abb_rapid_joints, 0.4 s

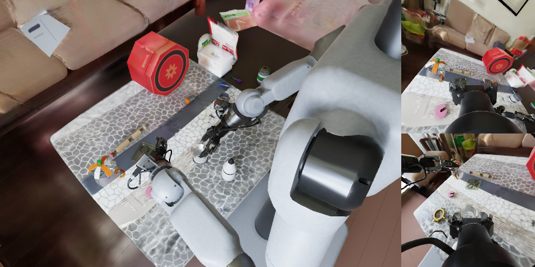R joints -35 49 -45 104 72 -28 27, 366 18 103, 36 48 -80, 55 -80 -23, 80. L joints 74 -66 -21 -103 -48 29 -2, 495 162 182, 77 -37 -52, -14 -89 43, 88. Camera 28 449 992, 36 -46 -82, -79 -62 0
T_ROB_R: MoveAbsJ [-35.1,49.0,-45.5,103.9,72.3,-27.6,27.2], vmax, fine, tool0;
T_ROB_R: g_MoveTo 79.7;
T_ROB_L: MoveAbsJ [74.3,-65.9,-21.1,-103.3,-48.2,29.0,-1.8], vmax, fine, tool0;
T_ROB_L: g_MoveTo 87.8;

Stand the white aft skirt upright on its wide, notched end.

T_ROB_R: MoveAbsJ [-38.6,41.8,-36.4,100.7,89.4,-20.0,7.8], vmax, fine, tool0;
T_ROB_R: g_MoveTo 38.6;
T_ROB_L: MoveAbsJ [81.0,-67.6,-24.5,-96.8,-67.6,26.8,15.5], vmax, fine, tool0;
